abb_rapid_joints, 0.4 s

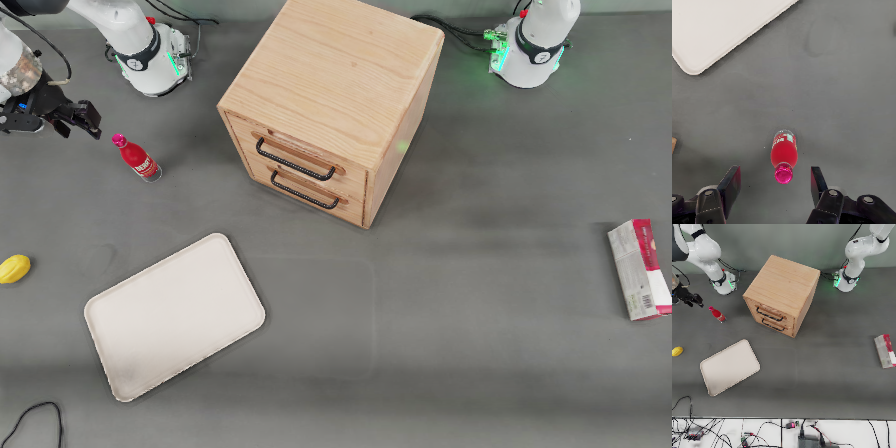R joints 4 -32 -1 -147 -1 115 10, 372 21 303, 0 2 -100, -9 -100 -2, 62. Camera 852 546 1055, -34 -3 -94, 2 100 -3
MoveAbsJ [3.9,-31.9,-0.8,-146.8,-0.6,114.7,10.1], vmax, fine, tool0;
g_MoveTo 61.8;

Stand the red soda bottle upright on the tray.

MoveAbsJ [4.1,-38.8,0.0,-158.3,-0.7,119.7,11.1], vmax, fine, tool0;
g_MoveTo 61.9;
